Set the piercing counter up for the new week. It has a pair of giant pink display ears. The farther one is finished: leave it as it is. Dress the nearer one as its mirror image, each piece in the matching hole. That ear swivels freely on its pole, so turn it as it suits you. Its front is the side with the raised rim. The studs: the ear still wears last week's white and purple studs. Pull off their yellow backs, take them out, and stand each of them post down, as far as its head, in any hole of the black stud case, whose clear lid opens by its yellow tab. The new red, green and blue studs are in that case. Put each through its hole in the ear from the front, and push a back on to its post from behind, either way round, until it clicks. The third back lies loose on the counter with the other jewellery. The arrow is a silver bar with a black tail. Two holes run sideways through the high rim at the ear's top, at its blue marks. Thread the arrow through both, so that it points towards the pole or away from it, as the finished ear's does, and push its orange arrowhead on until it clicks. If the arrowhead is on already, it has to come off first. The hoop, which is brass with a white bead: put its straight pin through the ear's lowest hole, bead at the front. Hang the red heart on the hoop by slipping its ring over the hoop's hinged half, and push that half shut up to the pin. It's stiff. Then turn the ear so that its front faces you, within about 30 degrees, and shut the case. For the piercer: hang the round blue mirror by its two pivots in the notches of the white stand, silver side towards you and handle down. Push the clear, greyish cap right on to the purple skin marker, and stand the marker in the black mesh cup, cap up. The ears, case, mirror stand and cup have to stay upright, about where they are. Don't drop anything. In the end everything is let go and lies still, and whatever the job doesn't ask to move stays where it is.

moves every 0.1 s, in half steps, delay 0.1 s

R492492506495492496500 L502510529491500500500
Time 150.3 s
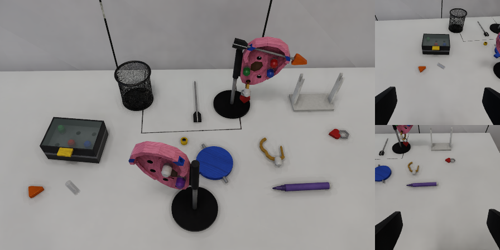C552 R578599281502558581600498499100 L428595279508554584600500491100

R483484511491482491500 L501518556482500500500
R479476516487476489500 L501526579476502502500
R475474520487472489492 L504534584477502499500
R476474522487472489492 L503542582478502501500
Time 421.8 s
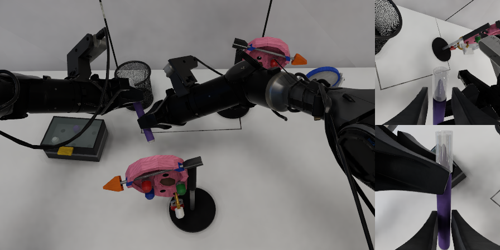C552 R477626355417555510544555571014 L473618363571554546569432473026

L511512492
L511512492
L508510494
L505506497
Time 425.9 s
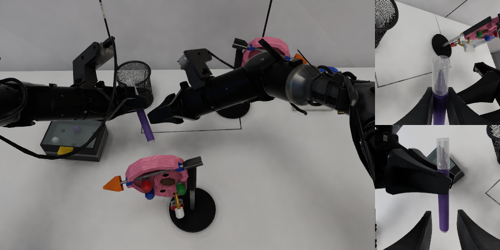C552 R484621354416554509544556571028 L475620361570554546569434472014

R504502500
hold
hold
hold
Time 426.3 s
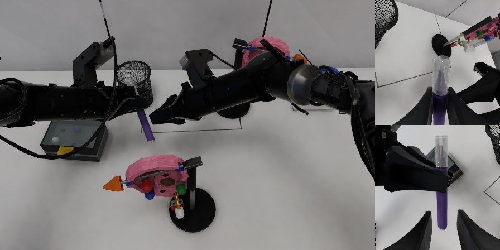C552 R485621354416554509544555571028 L475620361570554546569434472014

hold
R529492496500506500500 L499488519506496506490
R557486492499512498500 L499476537512494514490
R578480493499518498500 L499468553516490521490
R559480500500516500500 L496476543512492518490
R559482500501516502500 L492478540513490520490
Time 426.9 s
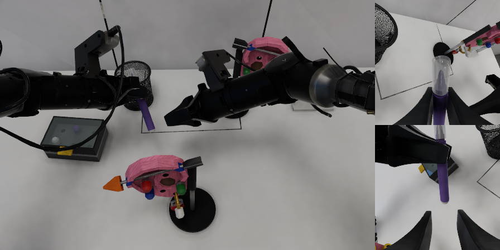C552 R494619351418556512548555569028 L476616366566555550574440469014

R564482497501518502500 L490478544514488522490
R579480494501520502500 L489474551518486525490
R559484500501518502500 L489478540514488518490
R559484500503516501500 L489482540514488518490
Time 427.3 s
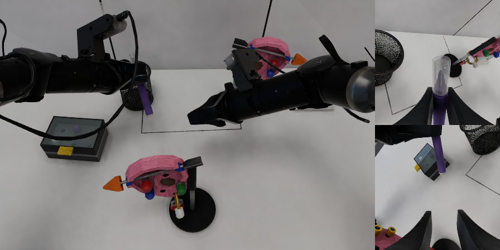C552 R505616349419555519553555565028 L476612373558558557581450468014

R566484496500516500500 L489484542515488519490
R579482494500518500500 L490478549518486522490
R560486498501514502500 L491486539515488519490
R557484492501510502500 L490486541517488518490
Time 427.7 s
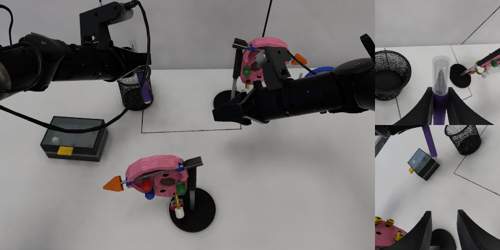C552 R517612349421555527559554560028 L475608378550558564586461467014

R563482487501508502500 L490486549518488520490
R576478485499510503500 L489482556520488521490
R558486490500506500500 L490484544517490516490
R557486488500506500500 L487486548520490516490
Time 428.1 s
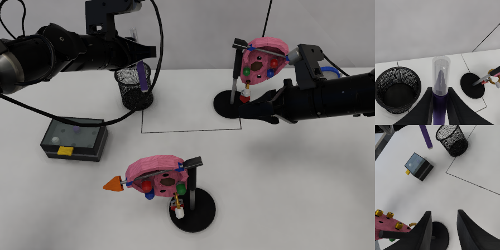C552 R528609347422554532562555557028 L474606385542558570591473468014

R565484486498506501500 L485486558523490517490
R575480483498506501500 L484482568526488518490
R557486488 L486484555521492514490
R528494492 L477490560525492516490
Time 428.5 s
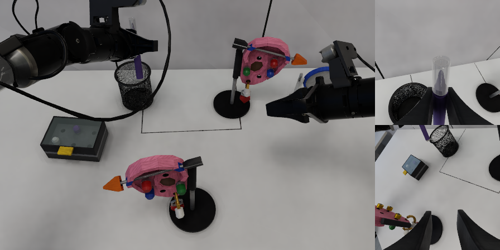C552 R539606345424554535564554555028 L472606392533556576594485470014

R506500494 L469496569529494521490
L472496562526494515490
L483524541513496511490
L490550524501498506490
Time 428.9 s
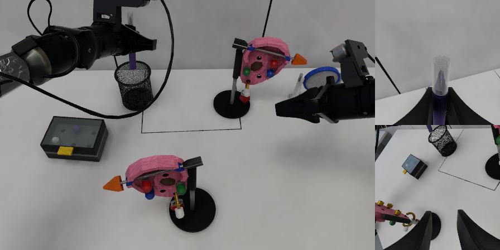C552 R541605344424554535564554555028 L469608401525552582596499471014

L496548514497498504490
L500556509496500502490
L502556508496500500490
L504546507496502500490
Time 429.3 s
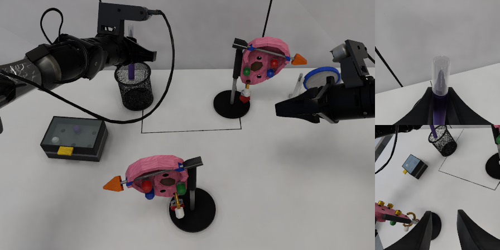C552 R541605344423554535563555555028 L467618402522556580596501473014

L504542507
L502534508502502499490
L500528509
L499518507504500498490
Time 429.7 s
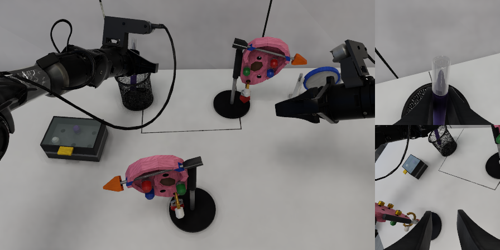C552 R541605344423554535564555554028 L468626402522560577596501472014

L501518506
L501516506
L501516506
L501516506
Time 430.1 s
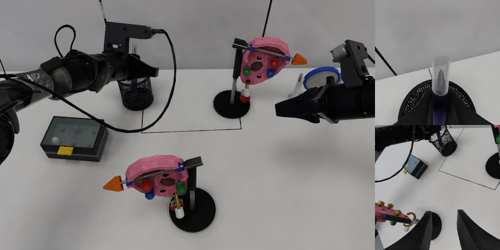C552 R541605344423554535564555554028 L468629402522561576596501472014

L502516504
L502516504
L502510504
L502504504
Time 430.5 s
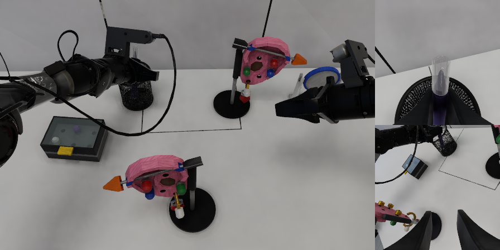C552 R541605344423554535564555554028 L467632402522561576596501472014

L502500504
L502500504
L502500504
L502500504
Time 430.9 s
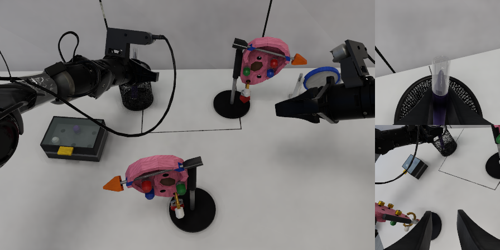C552 R541605344423554535564555554028 L467632402522560577596501472014

hold
hold
hold
hold
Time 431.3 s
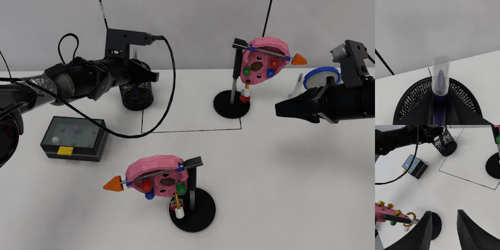C552 R541605344423554535563555554028 L468633403523559578596500472014

hold
L500500500500500500514
L500500500500500500512
L500500500500500500509
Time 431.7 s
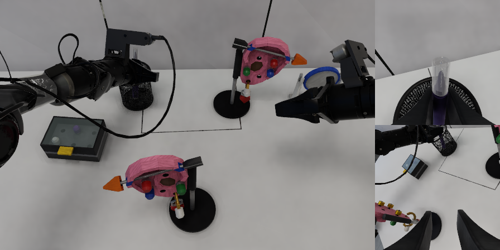C552 R541605344423554535563555554028 L468632403523559578596500472021

hold
hold
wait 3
L494488480
L489474458
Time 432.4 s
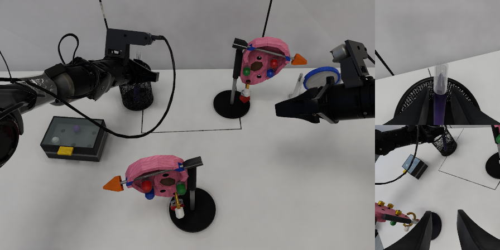C552 R541605344423554535563555554028 L468633402523559577596500472025

L485460447
L486444444
L492452464
L496466484
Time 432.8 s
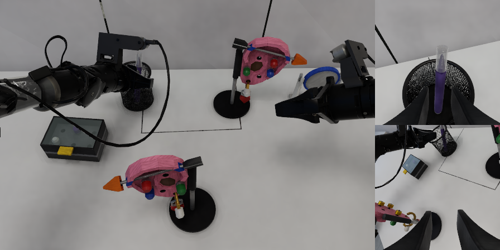C552 R541605344423554535563555554028 L465629394523561576596499471025

L499480498
L500486500
L500486500
L500488500
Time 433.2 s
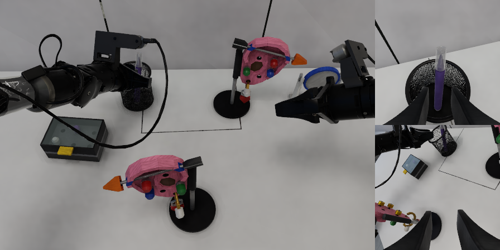C552 R541605344423554535563555554028 L465627392523560577596499471025

L501490502
L501496502
hold
hold
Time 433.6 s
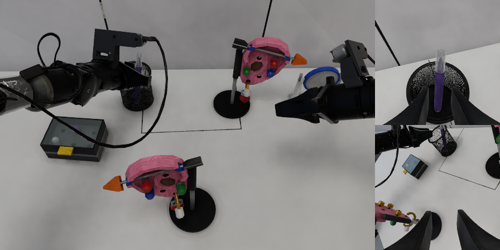C552 R541605344423554535563555554028 L465626393524559577596500471025

hold
hold
hold
hold
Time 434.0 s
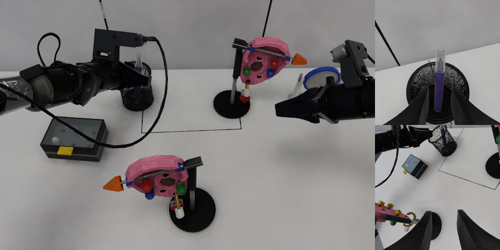C552 R541605344423554535563555554028 L465626393524559577596500471025

hold
hold
hold
hold
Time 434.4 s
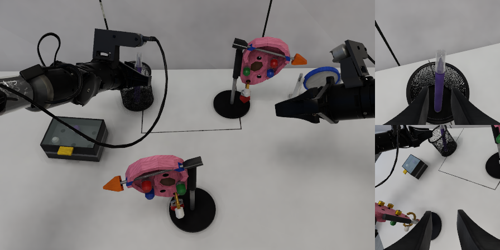C552 R541605344423554535563555554028 L465626393524559577596499471025

hold
hold
hold
hold
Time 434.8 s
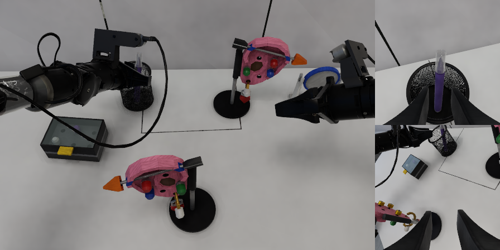C552 R541605344423554535563555554028 L465626393524559577596499471025

done
